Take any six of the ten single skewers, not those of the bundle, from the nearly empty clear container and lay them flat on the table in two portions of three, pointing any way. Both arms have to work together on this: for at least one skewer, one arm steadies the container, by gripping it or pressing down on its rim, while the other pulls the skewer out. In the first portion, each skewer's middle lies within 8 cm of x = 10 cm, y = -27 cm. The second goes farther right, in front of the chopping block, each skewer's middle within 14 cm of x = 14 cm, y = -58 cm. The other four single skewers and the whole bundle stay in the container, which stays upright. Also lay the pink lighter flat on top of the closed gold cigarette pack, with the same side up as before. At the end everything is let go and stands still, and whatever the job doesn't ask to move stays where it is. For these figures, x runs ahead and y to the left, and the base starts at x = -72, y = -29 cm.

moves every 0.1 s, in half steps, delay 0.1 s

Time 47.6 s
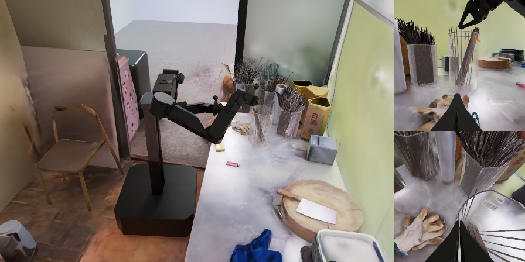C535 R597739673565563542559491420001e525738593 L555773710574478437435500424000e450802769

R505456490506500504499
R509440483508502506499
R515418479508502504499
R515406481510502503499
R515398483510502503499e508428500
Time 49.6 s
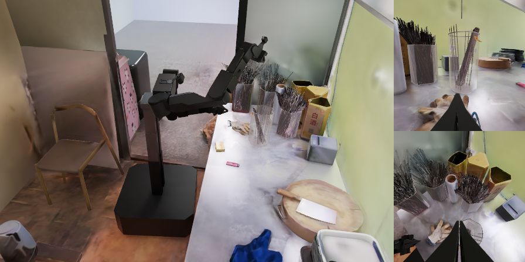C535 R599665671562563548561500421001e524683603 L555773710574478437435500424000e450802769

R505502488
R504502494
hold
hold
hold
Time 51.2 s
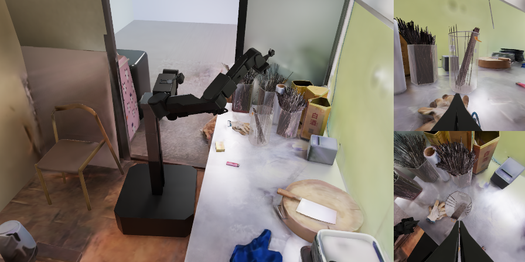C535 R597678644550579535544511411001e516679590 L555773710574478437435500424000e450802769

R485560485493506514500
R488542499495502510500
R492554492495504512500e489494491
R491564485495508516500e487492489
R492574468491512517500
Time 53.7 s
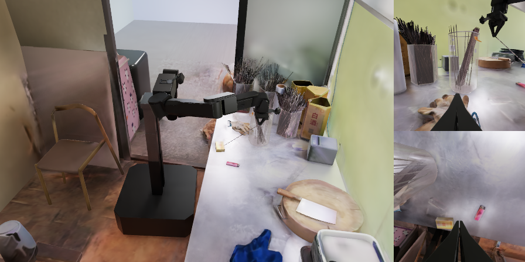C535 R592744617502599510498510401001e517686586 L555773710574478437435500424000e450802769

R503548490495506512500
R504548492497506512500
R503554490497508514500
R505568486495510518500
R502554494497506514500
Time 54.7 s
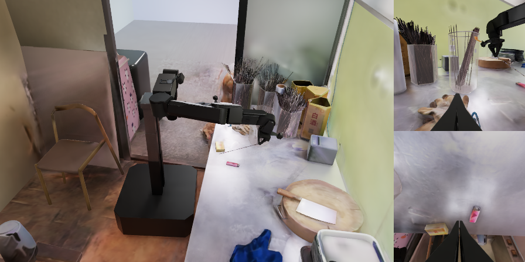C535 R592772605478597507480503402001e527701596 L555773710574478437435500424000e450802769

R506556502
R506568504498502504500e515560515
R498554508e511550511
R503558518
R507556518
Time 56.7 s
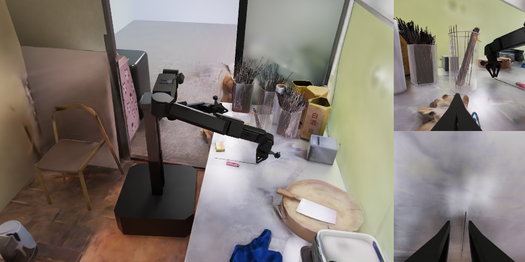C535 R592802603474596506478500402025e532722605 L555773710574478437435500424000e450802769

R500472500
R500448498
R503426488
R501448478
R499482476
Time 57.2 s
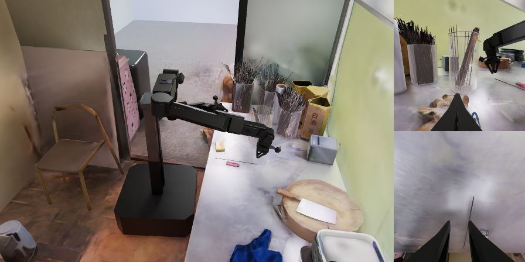C535 R593793606474596506480501402025e532717603 L555773710574478437435500424000e450802769

R495502482
R493510484
R493508484
R493508484
R495506484
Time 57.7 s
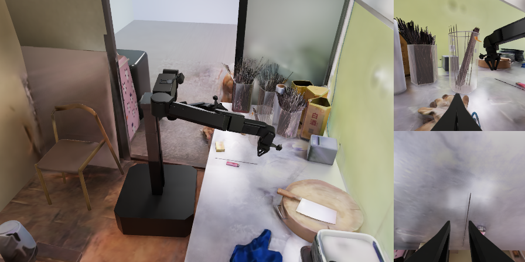C535 R593791605475597506479501402025e531715602 L555773710574478437435500424000e450802769

R495504488
R498502494
hold
hold
hold
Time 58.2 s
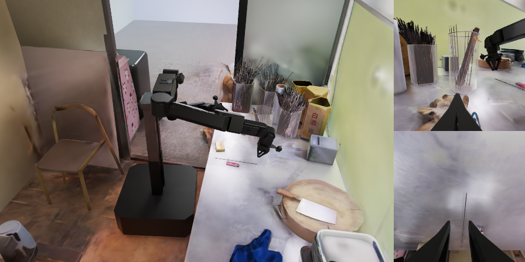C535 R593791604475597506478501402025e530714600 L555773710574478437435500424000e450802769

R493482514500498494500
R484464527499496486500
R467430552498486474500
R464400570500482462500
R451394591502476462500
R444400600500474462500
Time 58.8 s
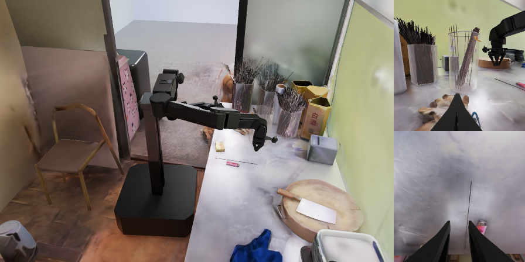C535 R588780610495600501480500402025e523703588 L555773710574478437435500424000e450802769

R444402598500476464500e457464452
R447402591500478464500e464476462
R451402589502480462500
R453400583498478460500
R470406596497478458500
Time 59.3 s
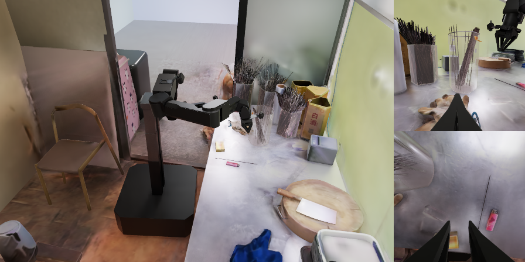C535 R577758629527596499493501400025e515693579 L555773710574478437435500424000e450802769

R486422603498480460500
R500448604498482468500
R506460604498482472500e539504554
R512466589499486476500
R506482566501490486500
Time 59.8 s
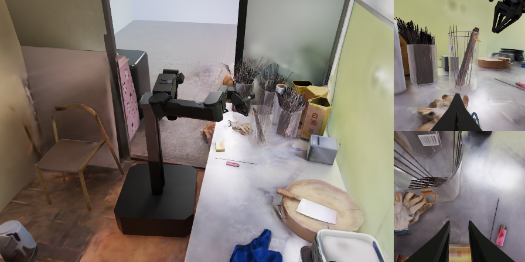C535 R577742647556583501504499400025e517689585 L555773710574478437435500424000e450802769

R508486566499490486500
R512476571499492478500
R513470587499488476500
R506482572499488486500
R522486557499492482500
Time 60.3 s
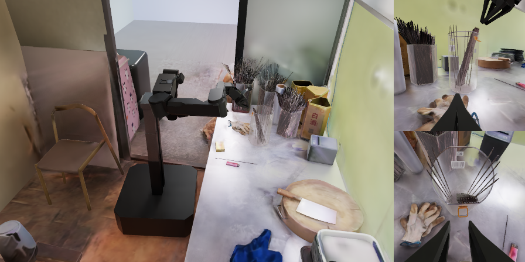C535 R580737662569572504510496401025e523690595 L555773710574478437435500424000e450802769

R544482555498492474500
R540492558499492478500
R549502541499494482500
R557514519497494484500
R560518504497500488500
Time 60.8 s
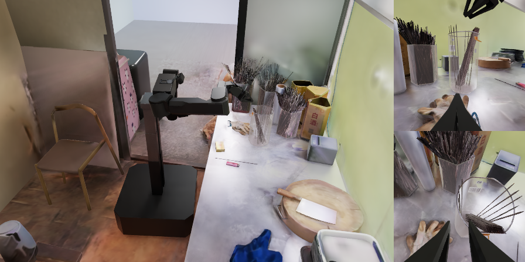C535 R590733673582557510517492402025e527692602 L555773710574478437435500424000e450802769

R534514504
R527510510e511520513
R525508516e511520513
R521516513502500502500
R519508513
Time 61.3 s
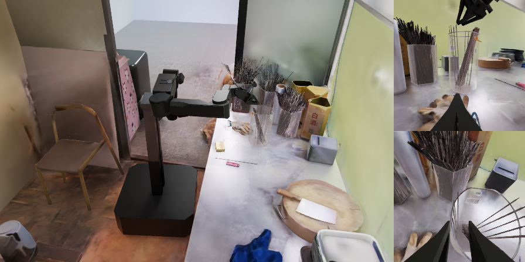C535 R598737672584554508516490402025e529697604 L555773710574478437435500424000e450802769

R519500513
R519502513
R517504513
R511502515
R511502515
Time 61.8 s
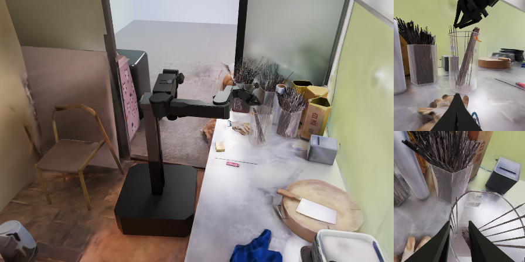C535 R602738672584554508516490402025e530699605 L555773710574478437435500424000e450802769

R513502515
R513502513
R507500512
R503498514
R501496514
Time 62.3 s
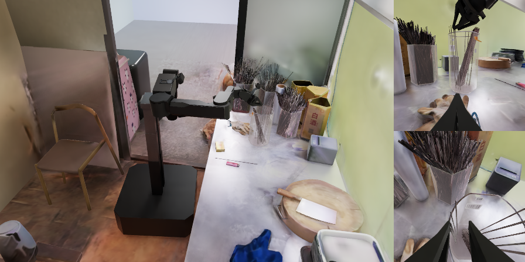C535 R604739672584554508516490402025e530700606 L555773710574478437435500424000e450802769

R501498514
R501498514
R501498512
R500498506
hold
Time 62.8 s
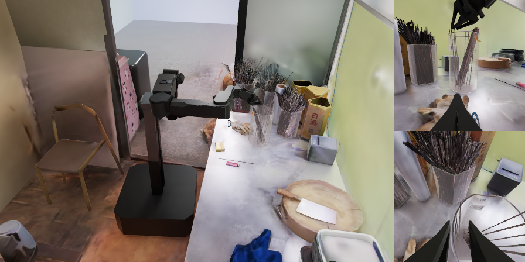C535 R604739674584554509517490402025e531700607 L555773710574478437435500424000e450802769

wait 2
R498504500
R498504500
R498504502500500500476
R498502502500500500476
R498502502500498500488
hold
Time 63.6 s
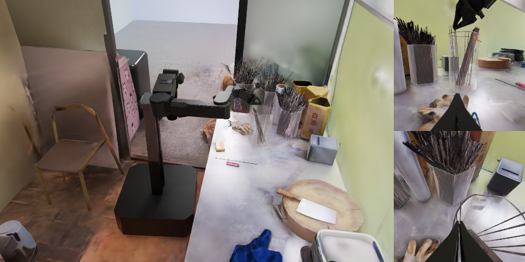C535 R604739674584554509517491402001e531700607 L555773710574478437435500424000e450802769

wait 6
R498490496
R498480494502500500499
R497456486506500498499
R497440478510502499499
R498410470510502497499
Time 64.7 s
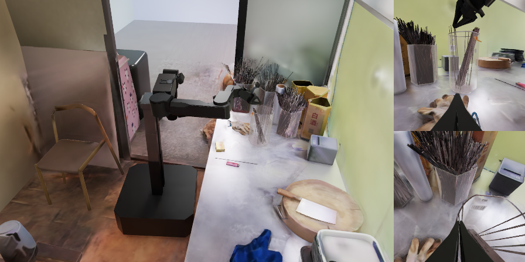C535 R603736674583554511518493402001e530699606 L555773710574478437435500424000e450802769

R498394472510502497499
R497388476510502497499
R499386480508502498499e475454482
R501382484e477450491
R507378484504504496499
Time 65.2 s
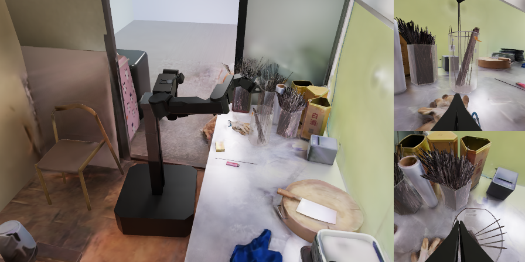C535 R601714671583554515519499402001e525688601 L555773710574478437435500424000e450802769

R507372488
R506374494
R504378498
R500382506
R500380504
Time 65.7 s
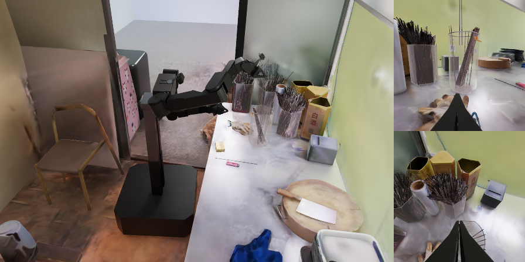C535 R603686668584552514517499402001e519674602 L555773710574478437435500424000e450802769

R502378500e480452533
R502420498e489476523
R504464500
hold
R498500506
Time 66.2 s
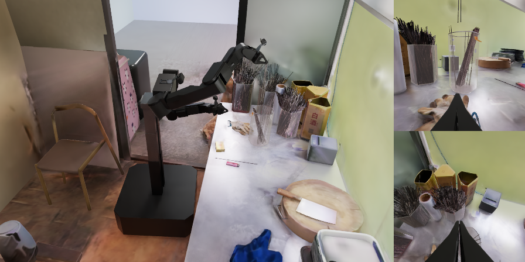C535 R603667668585551514516500401001e516666607 L555773710574478437435500424000e450802769

R498500504
R498500504
R498500504
R500502504
hold
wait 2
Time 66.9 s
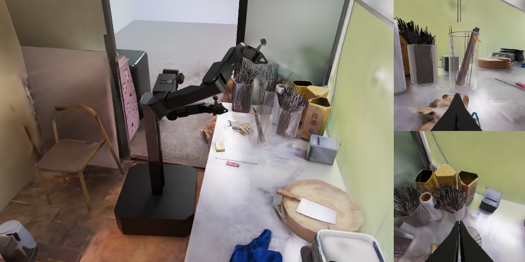C535 R603667669585551515517500401001e515666607 L555773710574478437435500424000e450802769

R495504476500500508499
R487506453503500512499
R487502425505504514499
R486498403507506516499
R483494407507506514499
R486492439504504508499
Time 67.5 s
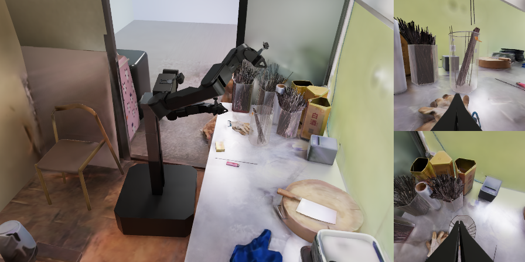C535 R600670658577562516516505401001e513667600 L555773710575478437436500424000e450802769

R487510447504502508499
R483532447505500514499
R484544433505502518499
R488550431505504516499
R491564440505504518499
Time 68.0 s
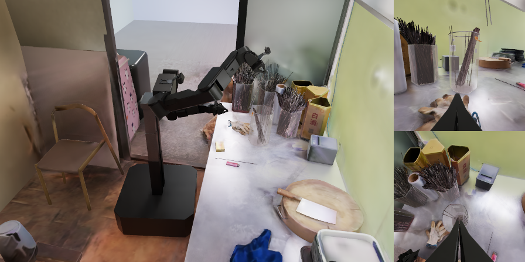C535 R596674645570570517514511402001e509668591 L555773710575478437436500424000e450802769

R487574449503502520499
R492550462503502512499
R492548458503502512499
R487556457505500516499e480510467
R487570445505502518499e478516461
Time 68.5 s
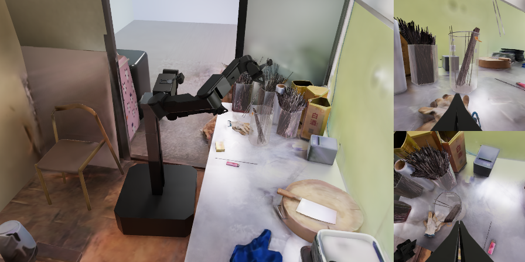C535 R594687637559578520512516402001e508674584 L555773710575478437436500424000e450802769

R493548444499506510499
R489540457503504510499
R488554461503500514499
R487570449505502518499
R491554452505504514499
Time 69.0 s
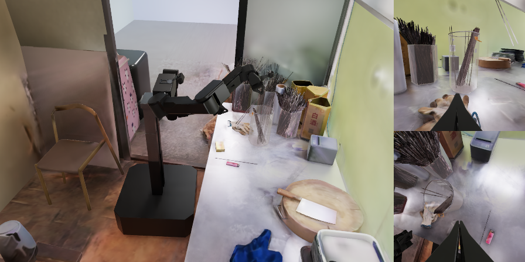C535 R592699628550584521508520402001e505677578 L555773710574478437435500424000e450802769

R492552460505504514499e485508479
R490558465505502516499e487508483
R493570446501506516499
R495544456503504510499
R498554466505504514499
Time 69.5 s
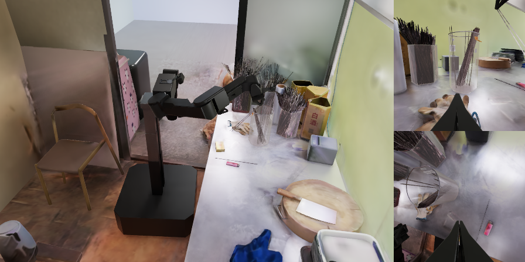C535 R590713620539589523505523403001e504681574 L555773710574478437435500424000e450802769

R502566474505504516499
R504582468505504520500
R500562470503504514499
R502556468503506512499
R502562468505506516499e506520496
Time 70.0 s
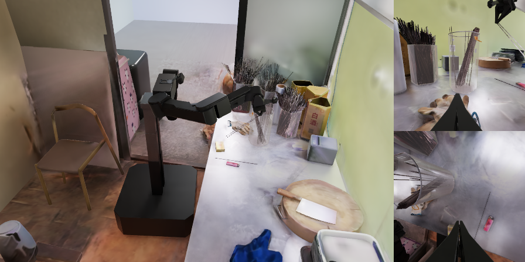C535 R590727617528593526501526404001e507687573 L555773710574478437435500424000e450802769

R504574464507506520499e510526499
R504564468501506514500
R503560476503506514500
R503562478505504514500
R506574474505504518499
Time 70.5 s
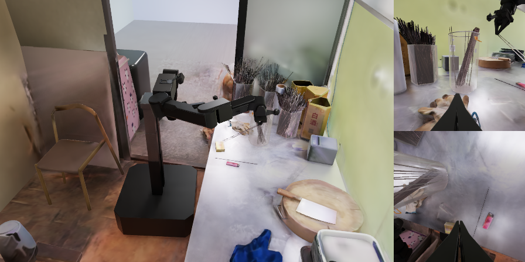C535 R591741612517594529496530405001e509692573 L555773710574478437435500424000e450802769

R503564480503504516499
R505558486503504514500
R505562486505502514500
R507574480505504516500
R501564482503504514499
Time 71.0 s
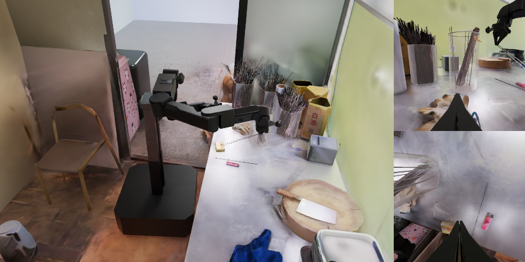C535 R592755608505594532491533406001e513699575 L555773710574478437435500424000e450802769

R503560482501504514499
R505562484503502516500
R509572481505504518499
R503562484503504514500
R503564480501506512499
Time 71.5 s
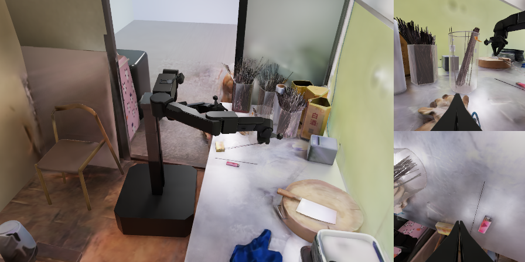C535 R593771605493593535485534407001e519708580 L555773710574478437435500424000e450802769

R505564484503504514499
R509574485503504516500
R505560490501504510500
R504560496500506506500e513546523
R504562504
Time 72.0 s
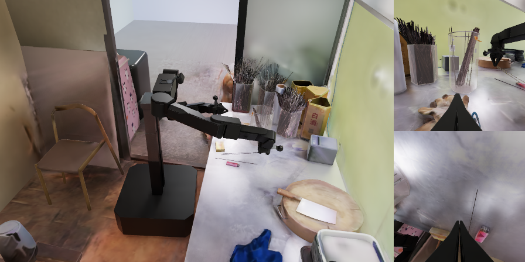C535 R593786603483591537481534408001e526718589 L555773710574478437435500424000e450802769

R511570513
R501560514
R501552510
R504546506
R504534504
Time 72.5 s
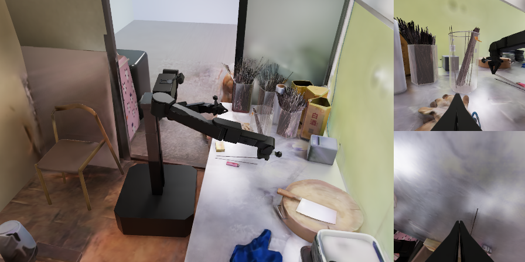C535 R594798605483591537481534408001e528726595 L555773710574478437435500424000e450802769

R498524504
R500506498
R502502496500502500524
R502502498500500500524
R502502500500502500519
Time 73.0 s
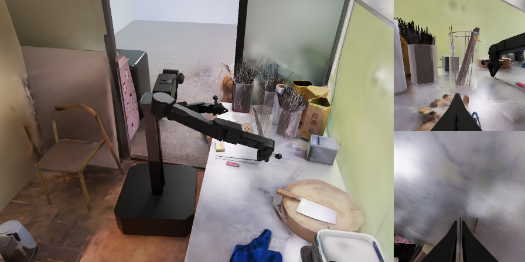C535 R595801605483591537480534408014e529729598 L555773710574478437435500424000e450802769

hold
R498502502
hold
hold
R498490500
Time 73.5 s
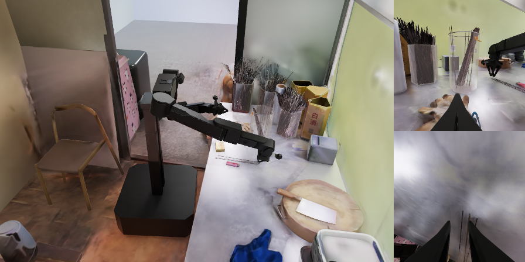C535 R595801605484591538479534408024e529728598 L555773710574478437435500424000e450802769

R500474500
R500446498
R501426484
R505438480
R505470486
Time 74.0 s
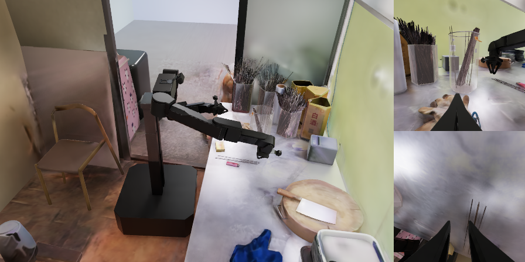C535 R594794607482591538479534408024e528725595 L555773710575478437436500424000e450802769

R500496494
R496504494
R498502492
R498502492
R499502490
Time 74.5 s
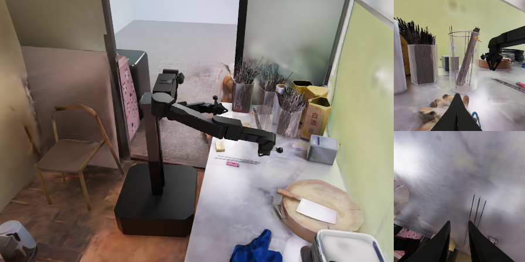C535 R595791607483591538480535408024e528722593 L555773710575478437436500424000e450802769

R500500492
R500500494
R500500494
R500500494
R500500494
R500500496
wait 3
R495480510498500492500
R489458521493500486500
R472420544491492478500
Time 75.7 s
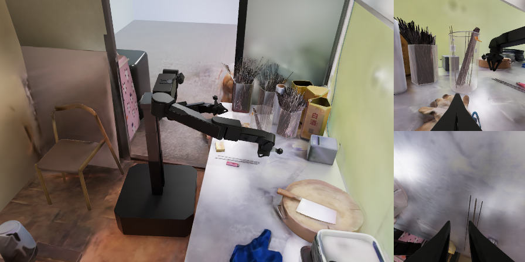C535 R594791606486592536476533409024e526720590 L555773710575478437436500424000e450802769

R476386567488490469500
R467378586486486465500
R459382589484486465500
R457386585486486467500
R463384580486488467500
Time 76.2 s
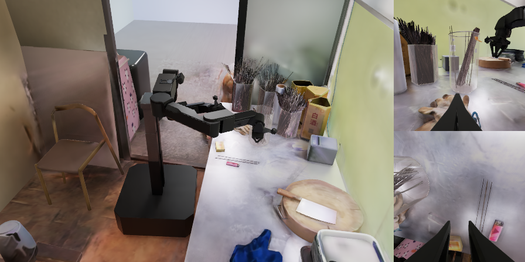C535 R589767616511597523482524405024e515705575 L555773710575478437436500424000e450802769

R464386574486490467500
R464384574486490467500e488460501
R466388572484490467500e495462510
R467394582486490467500
R487424591486490469500
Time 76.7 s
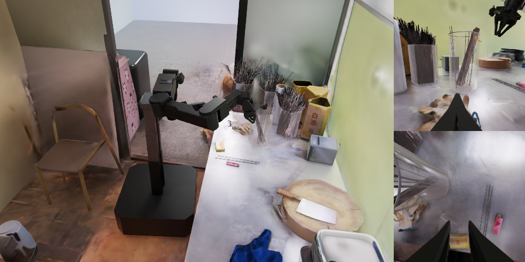C535 R583741627538592509486515402024e511695575 L555773710575478437436500424000e450802769

R504452604488488475500
R514476597489492481500
R519486589489494481500
R523492587489494481500
R525496589489494481500
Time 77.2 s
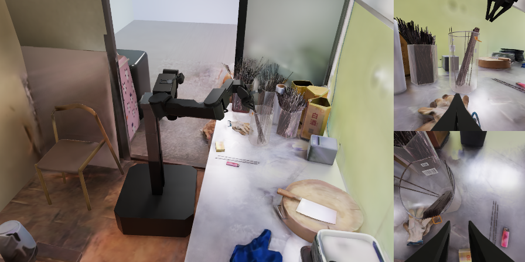C535 R586729645558582501491507401024e518688586 L555773710574478437435500424000e450802769

R518502565491496489500
R518506561491498491500
R528500564491500485500
R529502584489498483500
R516508571491496490500
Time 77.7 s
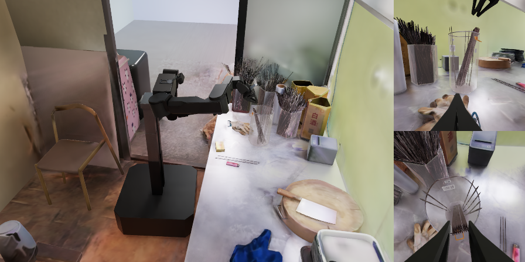C535 R593726659570571495492501400024e525688601 L555773710574478437435500424000e450802769

R520512563491498489500
R532512560489500479500
R528520568487500483500
R520546559489496487500
R522550529491498485500e522560533
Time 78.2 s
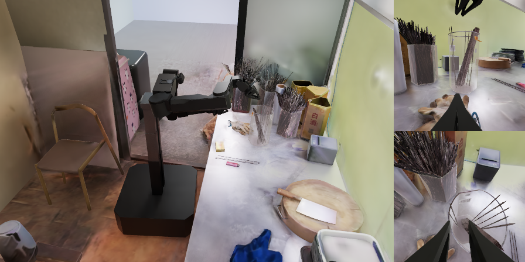C535 R600727673580559490492494401024e531691616 L555773710574478437435500424000e450802769

R517560509494500494500
R518548507
R521524509
R517510509
R513508513
